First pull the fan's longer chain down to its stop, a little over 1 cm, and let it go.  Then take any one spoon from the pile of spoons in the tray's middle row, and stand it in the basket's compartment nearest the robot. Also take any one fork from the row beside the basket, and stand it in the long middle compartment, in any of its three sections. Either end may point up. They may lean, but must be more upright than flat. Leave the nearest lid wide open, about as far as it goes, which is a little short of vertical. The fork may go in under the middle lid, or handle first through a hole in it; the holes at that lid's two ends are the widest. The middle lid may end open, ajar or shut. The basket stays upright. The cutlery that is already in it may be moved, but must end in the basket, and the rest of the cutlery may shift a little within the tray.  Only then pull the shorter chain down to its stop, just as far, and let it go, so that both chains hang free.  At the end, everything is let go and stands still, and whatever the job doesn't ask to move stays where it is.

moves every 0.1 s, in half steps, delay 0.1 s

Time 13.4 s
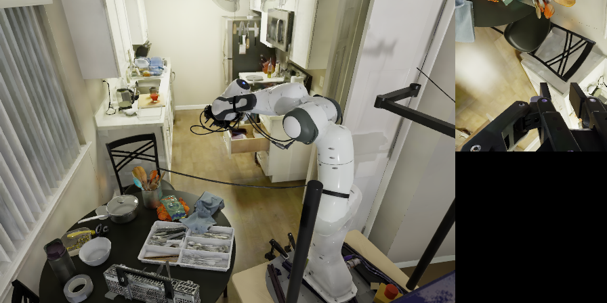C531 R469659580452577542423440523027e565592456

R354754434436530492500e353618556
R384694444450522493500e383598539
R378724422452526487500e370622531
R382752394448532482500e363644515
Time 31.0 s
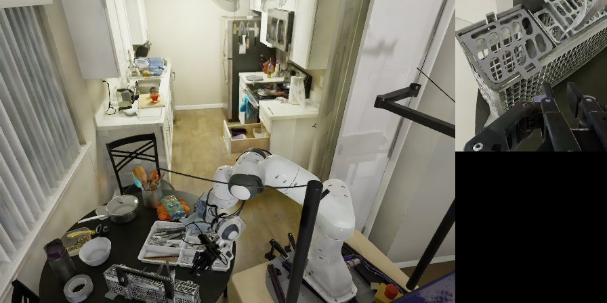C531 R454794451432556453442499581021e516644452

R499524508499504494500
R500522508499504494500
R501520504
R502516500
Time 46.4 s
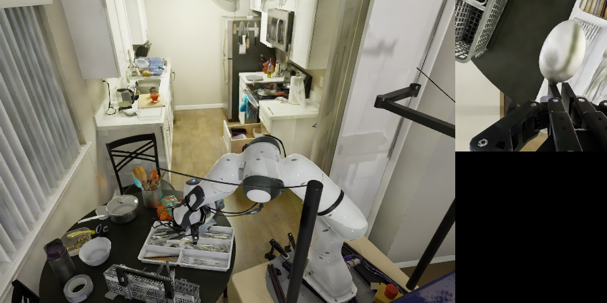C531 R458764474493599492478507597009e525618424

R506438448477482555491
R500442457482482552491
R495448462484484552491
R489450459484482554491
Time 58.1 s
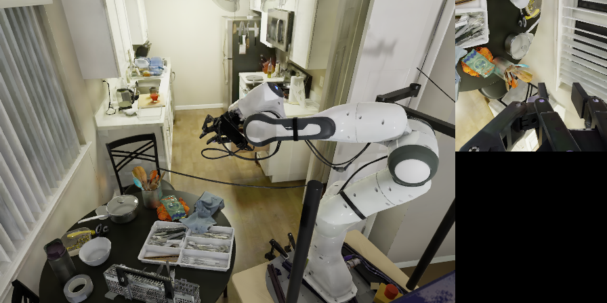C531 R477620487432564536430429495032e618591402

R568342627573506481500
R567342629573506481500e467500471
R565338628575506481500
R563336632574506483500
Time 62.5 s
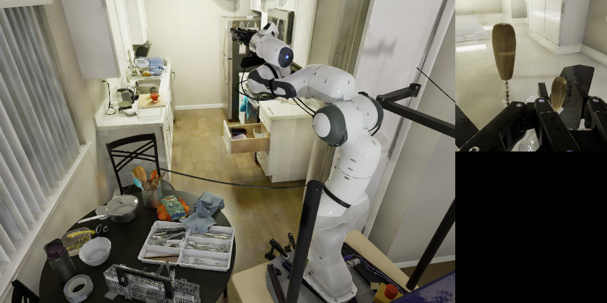C531 R506538577450484585414501450032e587583435

R492494511
R492498511502498502468
R494500509502498500468
R495500505500500500471
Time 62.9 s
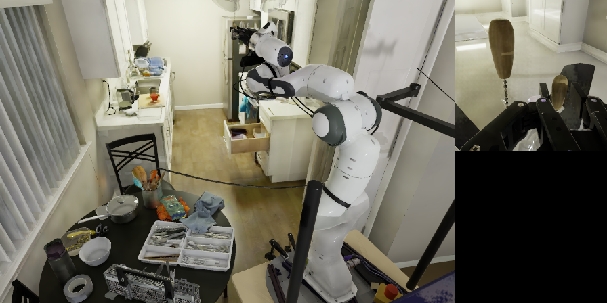C531 R505537578450483585414500450024e586583436

R496500501500500500481
R498500498500500500484
R501500496500500500484
R501500496500500500484
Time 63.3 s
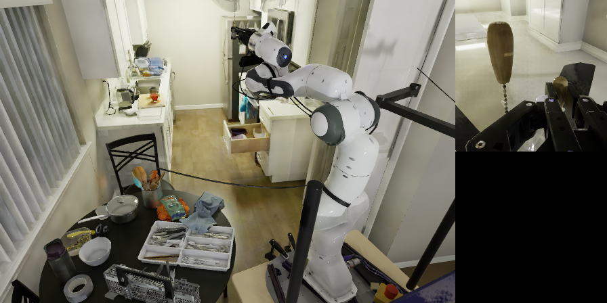C531 R504537578450483585414500449016e586583438

hold
hold
hold
hold
R500508498
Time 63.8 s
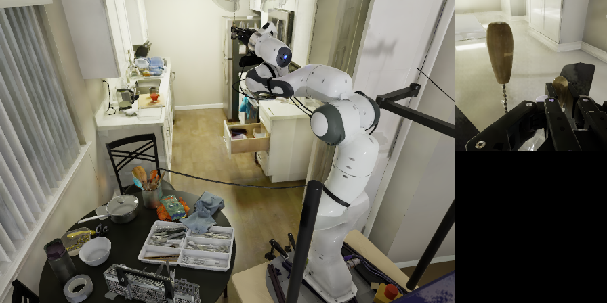C531 R504537578450483585414500449016e585583438

R500518498
R502526498
R502536498
R502536498
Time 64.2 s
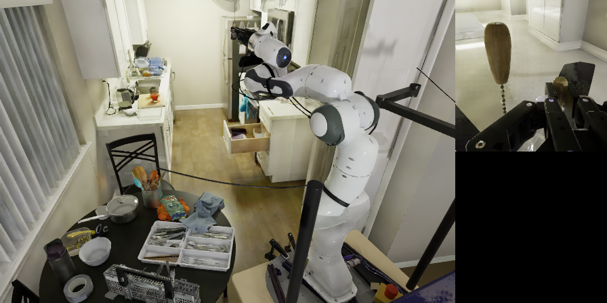C531 R504537578450482585414500449015e585583437

R502536500
R502536500
R504536503
R504536503494500497490
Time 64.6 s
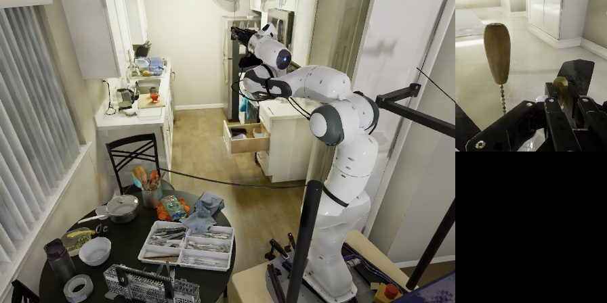C531 R504537578450480584414500449016e585583437

R502532502494500497490
R502528500494500497490
R502520500
R502512498
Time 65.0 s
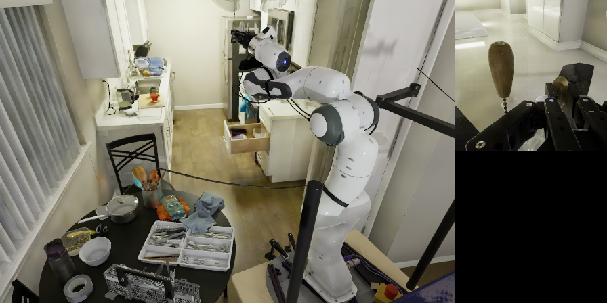C531 R504540578450481584414500449016e585583437

R500512500
R498512500
R496512499
R496512499
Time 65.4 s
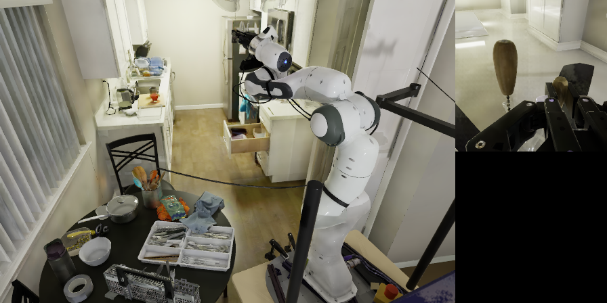C531 R505540578450481585414501449016e585583437

R496512499
R496512501
R496512501
R496512501
R496512501
R496502501
R496492501
R496484501
R494476501
R493476503
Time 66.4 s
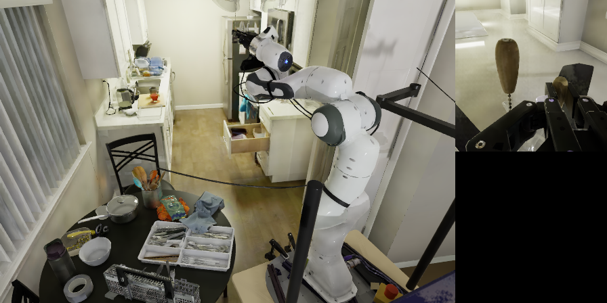C531 R506540578450482584414501449016e586583436

R491476502
R491480504
R491484504
R491486504498500502514
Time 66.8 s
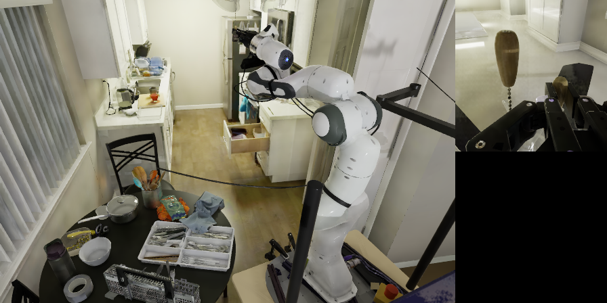C531 R506539577450482584414501449015e586583436

R493486503498500502512
R493488503498500502512
R496484501500500502505
R515478472
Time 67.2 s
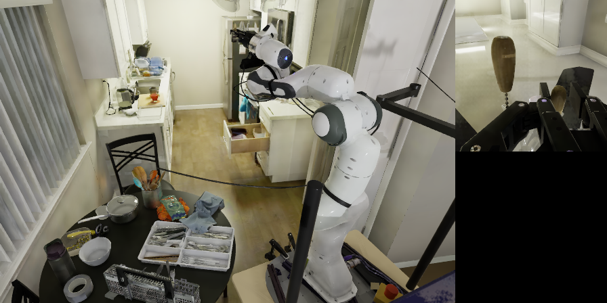C531 R505540578450485585414500449028e587583436

R533476445
R548486416
R561502393
R567518380
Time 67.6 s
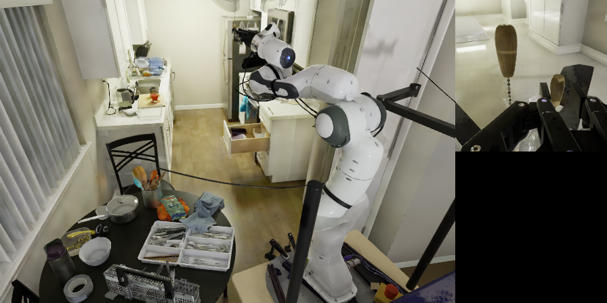C531 R508538573450484585414500449028e589582432

R570528377
R557524405
R538516436
R526506458504500501526
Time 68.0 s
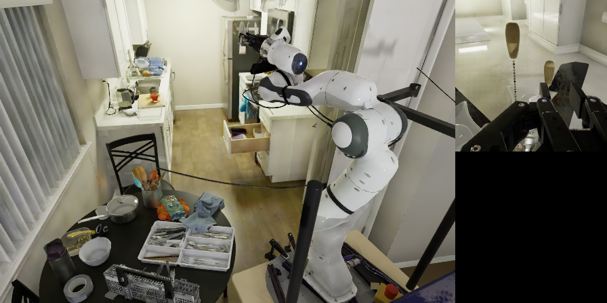C531 R515541560450485585414500449028e595583419

R518500469506500503526
R515496472506500503540
R515492472507500503539
R513488474507500503530
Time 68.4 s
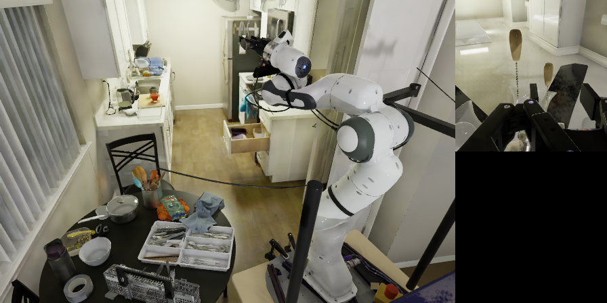C531 R517544557450486586414499450059e597583414

R510486478507500503520
R508484481506498503511
R505484483506498503500
R505484483506498501500
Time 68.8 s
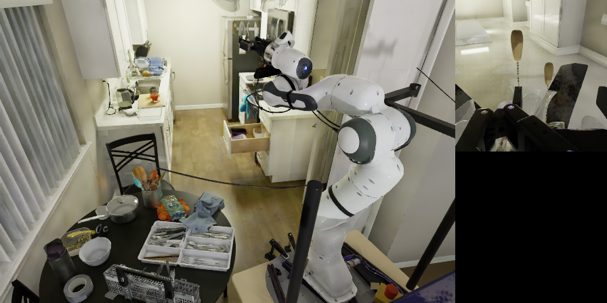C531 R518544556450486586414499450080e598584413

R503484482506498501500
R503486484506498501500
R504490491
R503496496
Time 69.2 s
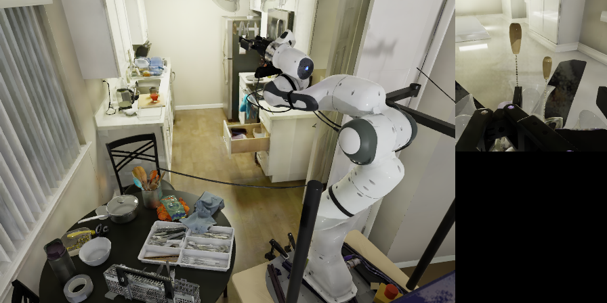C531 R518542554450484585414500449080e598584412

hold
hold
hold
hold
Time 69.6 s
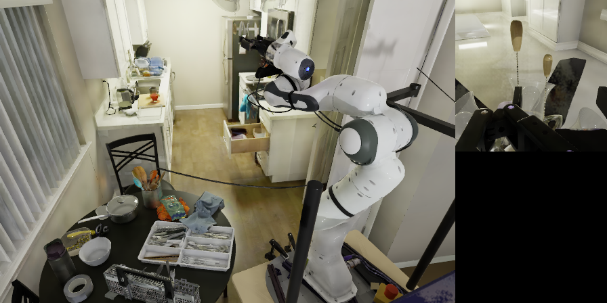C531 R519542554450483585414500449080e598584412

hold
hold
hold
hold
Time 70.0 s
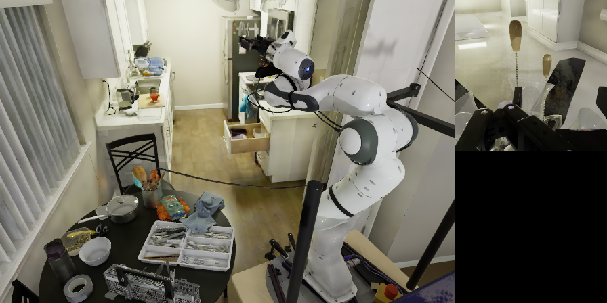C531 R519542554450483585414500449080e598584412

hold
hold
hold
hold
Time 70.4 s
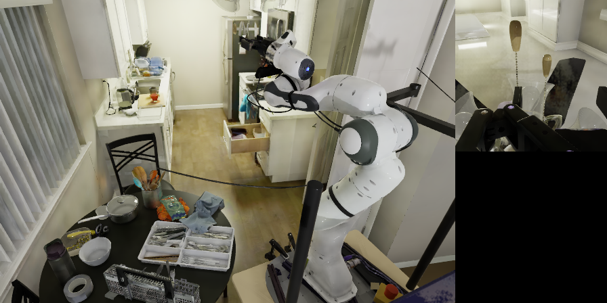C531 R519542554450483585414500449080e599584412

hold
hold
hold
hold
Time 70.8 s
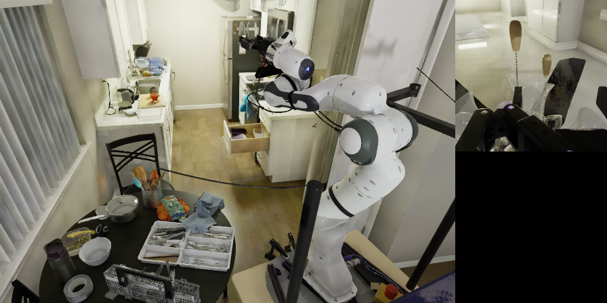C531 R519542554450483585414500449080e599584412

done
